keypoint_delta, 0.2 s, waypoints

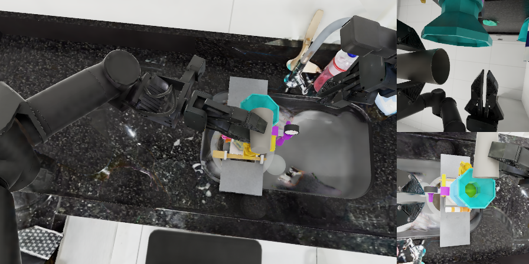R 269 576 262, -34 94 4, 11 0 99, 10. L 128 593 191, 93 -4 -36, 0 -99 11, 46. Camera 884, 0 95 31, 100 0 0

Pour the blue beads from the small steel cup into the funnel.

R500500500500500504499500495 L502499504501514504499478499
